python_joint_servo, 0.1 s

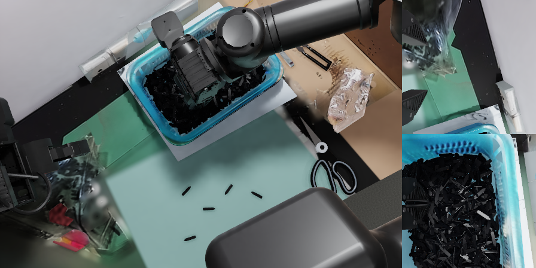R joints -88 -34 105 -105 -163 16 -70, 383 -63 60, 0 0 -100, 3 -100 0, 5. L joints -61 73 -59 -114 153 58 68, 388 231 140, 15 -18 -97, -17 -97 15, 70. Camera 155 51 1010, 17 -9 -98, -46 -89 0
right.servo_j([-1.532, -0.600, 1.835, -1.832, -2.847, 0.272, -1.227])
right.gripper.move(0.005)
left.servo_j([-1.072, 1.266, -1.027, -1.987, 2.678, 1.009, 1.184])
left.gripper.move(0.070)

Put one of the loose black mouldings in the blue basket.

right.servo_j([-1.536, -0.601, 1.832, -1.831, -2.850, 0.277, -1.230])
right.gripper.move(0.026)
